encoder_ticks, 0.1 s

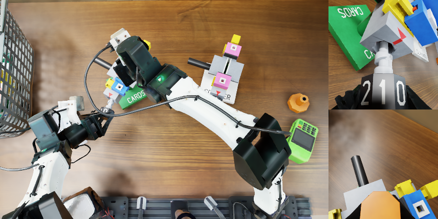R joints 47 117 97 -19 8 4, 414 154 189, 62 46 -63, 62 -78 4, 20. L joints 26 71 20 -4 58 -1, 272 219 97, 65 -63 -43, -20 -68 70, 40. Camera 30 32 906, 30 1 -95, 0 -100 -1
2580,3381,3154,1827,2138,2089,20,2342,2861,2277,2003,2705,2032,40

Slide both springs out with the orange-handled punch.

2588,3371,3145,1825,2120,2095,0,2346,2859,2266,1994,2743,2043,24
